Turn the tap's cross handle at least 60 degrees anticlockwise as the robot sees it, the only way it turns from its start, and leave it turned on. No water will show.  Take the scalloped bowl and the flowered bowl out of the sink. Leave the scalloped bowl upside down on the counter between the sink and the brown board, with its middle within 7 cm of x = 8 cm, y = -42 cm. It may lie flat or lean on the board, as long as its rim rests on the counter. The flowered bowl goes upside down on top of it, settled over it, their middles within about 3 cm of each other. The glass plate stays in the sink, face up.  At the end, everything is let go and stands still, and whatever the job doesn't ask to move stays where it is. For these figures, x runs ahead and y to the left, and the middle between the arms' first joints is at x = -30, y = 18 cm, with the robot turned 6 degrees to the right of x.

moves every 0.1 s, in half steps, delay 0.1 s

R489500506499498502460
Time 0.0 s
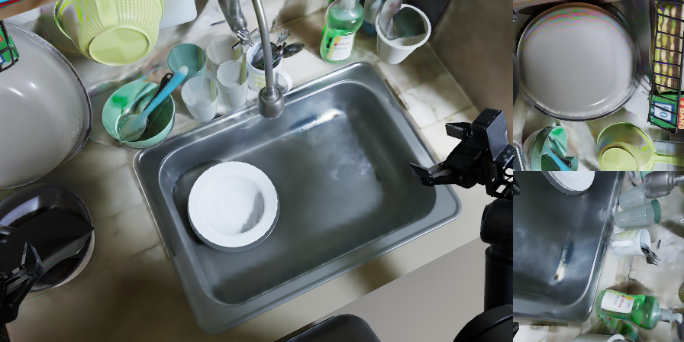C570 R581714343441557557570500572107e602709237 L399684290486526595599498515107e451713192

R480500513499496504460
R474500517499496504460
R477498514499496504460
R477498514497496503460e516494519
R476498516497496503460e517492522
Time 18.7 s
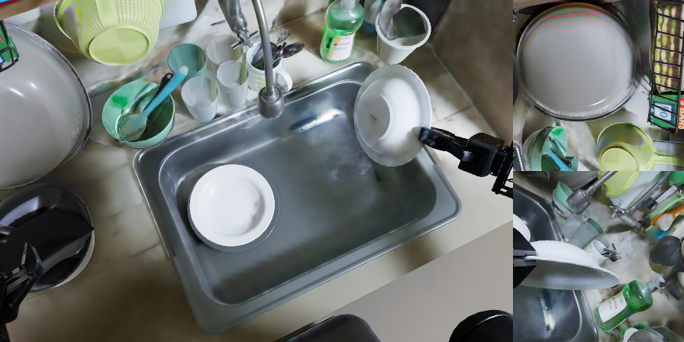C570 R579702344425535556564562546004e634684235 L399684290486526595599498515107e451713192

R515514510488530523497
R517512511490530524497
R515514510490530524497
R515516510491532522497
R515514510493532523497
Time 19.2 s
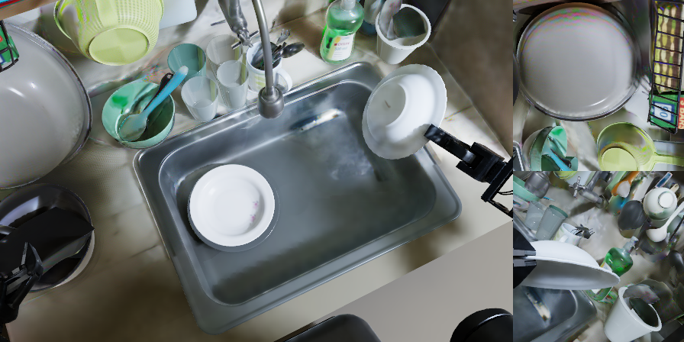C570 R585706347438529573560577521004e624694228 L399684290486526595599498515107e451713192

R514514508492530525497
R514514508494530526497
R513514510495530524497
R511516509497532525497
R513514512498532525497e462514472
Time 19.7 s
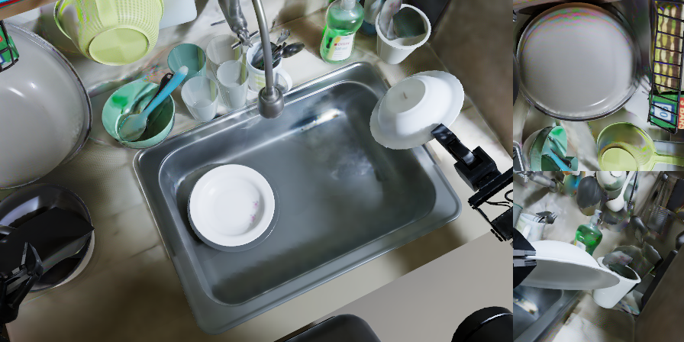C570 R590711350457524587548588500004e611702221 L399684290486526595599498515107e451713192

R511516509499528523497e474506472
R507520503496524520497
R504516501498518516497
R502506505502516516497e496498488
R506506507503518514497e507492488
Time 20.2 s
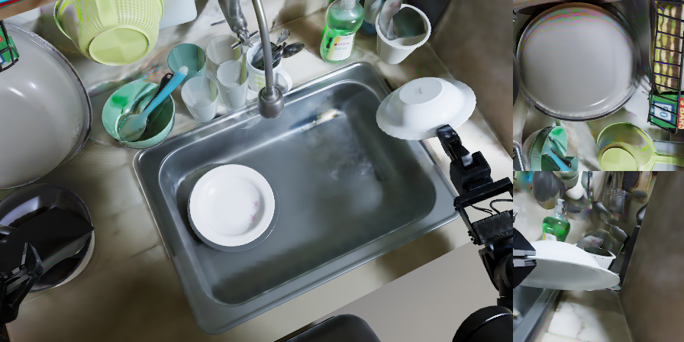C570 R595714352475519595530595489004e602705216 L399684290486526595599498515107e451713192

R501514503499514513497
R497508501501508509497
R501504503503510510497
R505506504503512510497e512492496
R504506506502512512497e523488496
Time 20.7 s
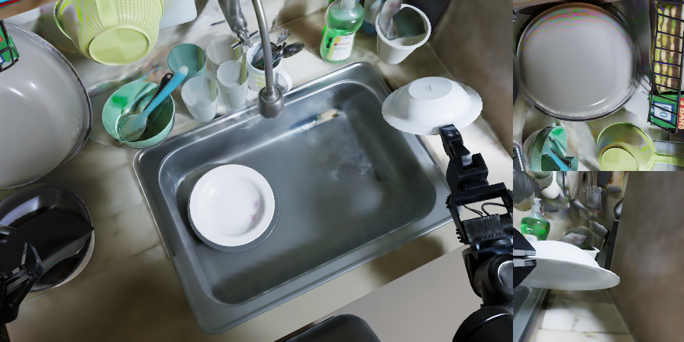C570 R597716353487516598520597486004e600705214 L399684290486526595599498515107e451713192

R497510503501508509497
R497508503501508507497
R499504502502506505497e522490500
R501502503502506505497e534486501
R497506501500504504497
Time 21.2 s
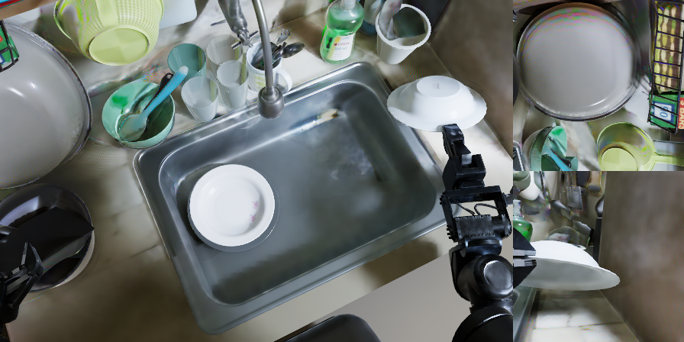C570 R599718354495515599511598486004e603704214 L399684290486526595599498515107e451713192

R497506501501506507497
R501504503503508508497e513496505
R503504503503510508497e522492509
R497506503500506504497
R497506503502506505497
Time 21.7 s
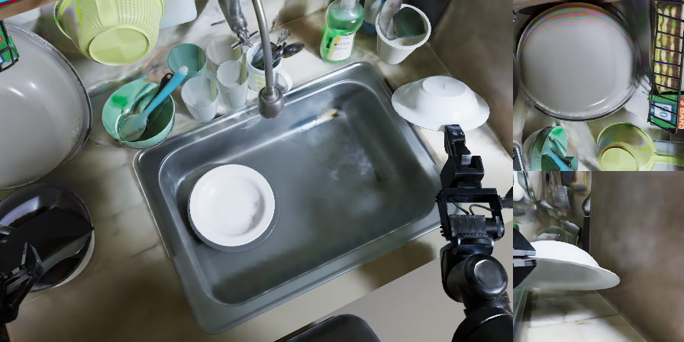C570 R601719355502514599505599486004e606703215 L399684290486526595599498515107e451713192

R500504504504508506497e513496510
R501502503503504503497e528490511
R495502502502500501497
R500502500503504503497
Re510496506
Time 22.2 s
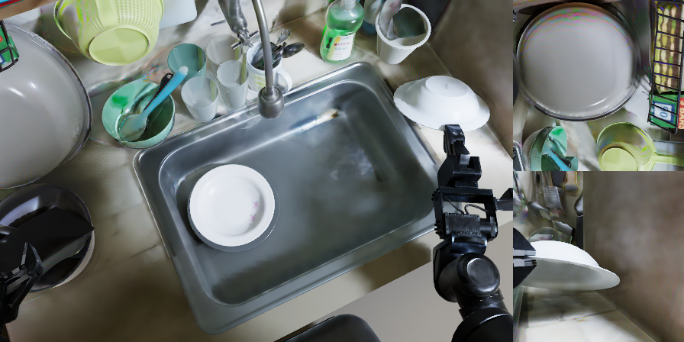C570 R601720356507513599500599487004e608702217 L399684290486526595599498515107e451713192

Re515494506
R494498500
R496498500
hold
hold
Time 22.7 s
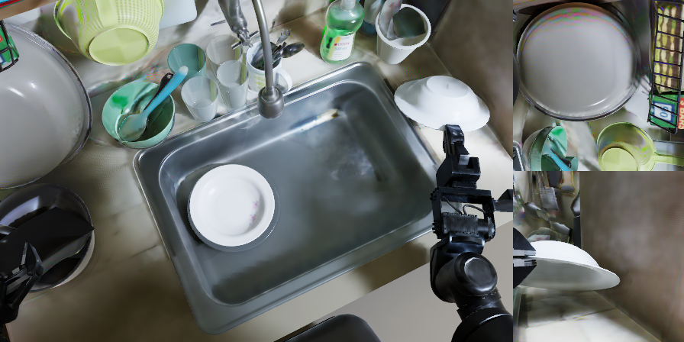C570 R601720356508513599499599488004e609702218 L399684290486526595599498515107e451713192

hold
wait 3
R498512499
R498524499
R498524499
R499516502e520492510
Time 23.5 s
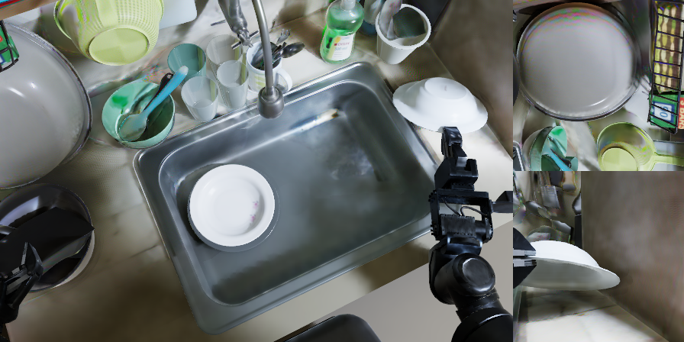C570 R601723355507512599499599488004e609702218 L399684290486526595599498515107e451713192

R499516497495500502520e527488509
R497522490489498500520
R498530488485500500516
R500532489485500500505
R499530491487500501500
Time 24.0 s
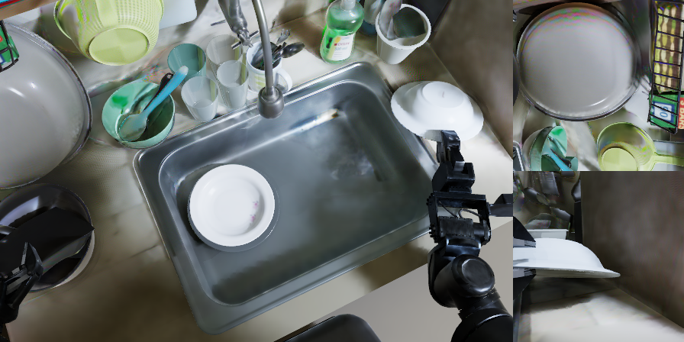C570 R601727354507518598498598482022e612701219 L399684290486526595599498515107e451713192

R500520494491500501500
R500522494489500500500e515492506
R501530492487500501500e519490507
R497532490485500500500
R499528493487500501500
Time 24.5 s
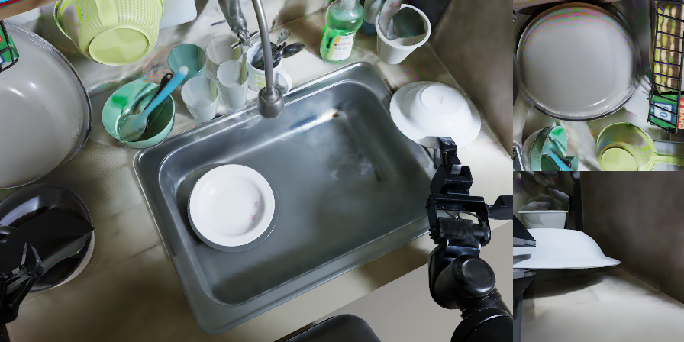C570 R601734353507528596498596472023e615699219 L399684290486526595599498515107e451713192

R500526494487500501500
R501530492482500501500
R501526492485500500500
R499520487488500502500
R499520480487500501500
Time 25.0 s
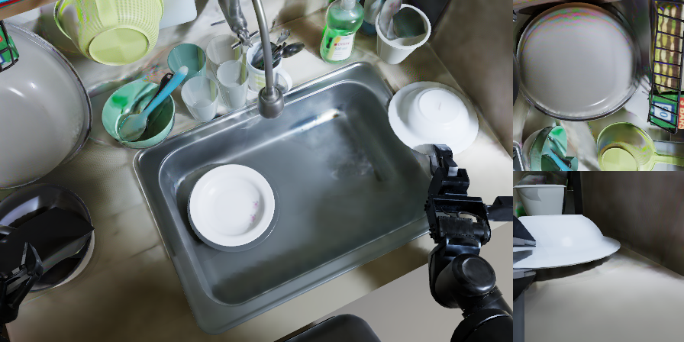C570 R600740351506540592497592460023e616698220 L399684290486526595599498515107e451713192

R499512476491502501500
R498502473
R499504471
R495490465498498499500
R490474461496494499500
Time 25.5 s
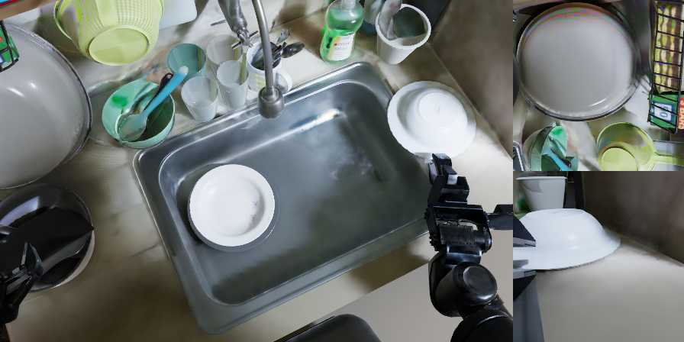C570 R599740345506543590497590457023e617697217 L399684290486526595599498515107e451713192

R484470476495488496500
R479472494495484491500
R487482501498490495500
R496494499
R501504496
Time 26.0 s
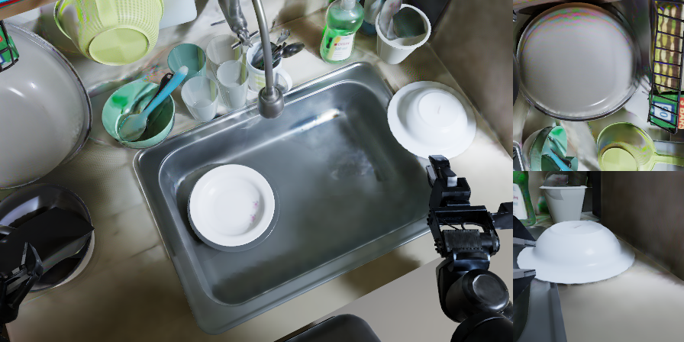C570 R595734342500545589504589455023e621692214 L399684290486526595599498515107e451713192

hold
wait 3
R483506504497496501500e500502506
R436516515496482505500e500512526
R369524525497464507500e498522553
R312528528498448510500e495528578
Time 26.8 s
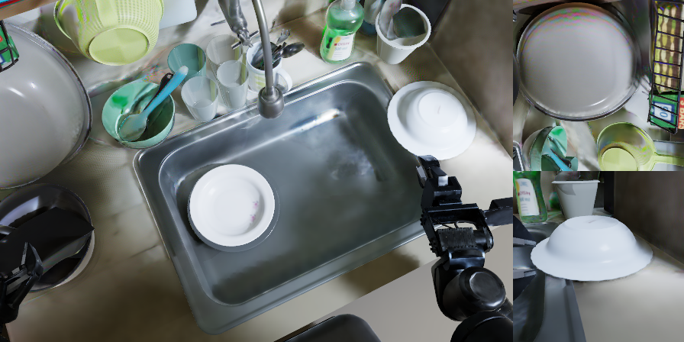C570 R587737343491547588506588454023e621694218 L399684290486526595599498515107e451713192

R273526518496436511500e492530600
R259520500497426507500e490526617
R266518477497420501500e490514627
R295524456498418495500e488502631
R337530443499420487500e489488629
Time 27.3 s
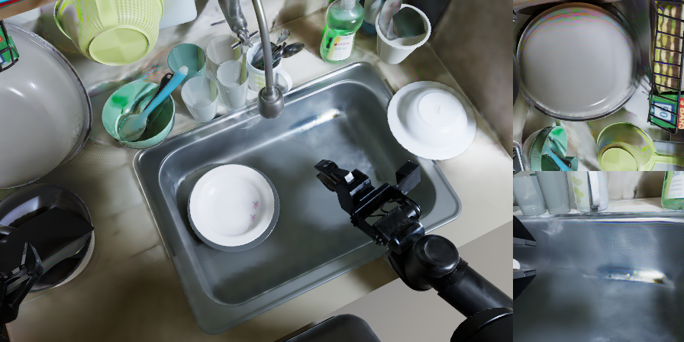C570 R536744342444549567525587458023e620699239 L399684290486526595599498515107e451713192

R390536441500428483500e491476619
R437540447500436478500e493466607
R478540459499448476500e496462591
R504534474498458478500e499462573
R517526485500470483500e500468554
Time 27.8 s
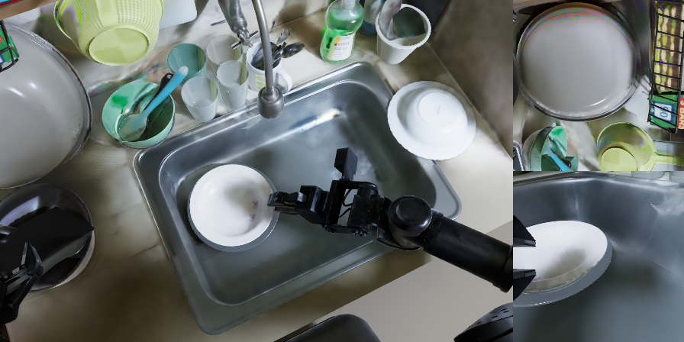C570 R511755324424562520559579483023e618693267 L399684290486526595599498515107e451713192

R518516499501484487500e501478530
R508506501500494494500e501490513
R503502503
hold
hold
